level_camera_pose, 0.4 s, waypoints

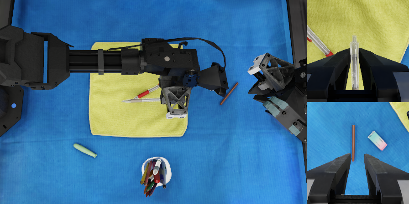R 254 624 161, -38 93 0, -75 -31 59, 15. L 45 725 175, -18 98 -13, 9 -12 -99, 7. Camera 791, 1 98 22, 100 -2 0
R563656290462593500425469559015 L511681294482598487509488401007

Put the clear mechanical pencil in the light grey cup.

R563656290462593500425469559016 L508656276486587452458451424000
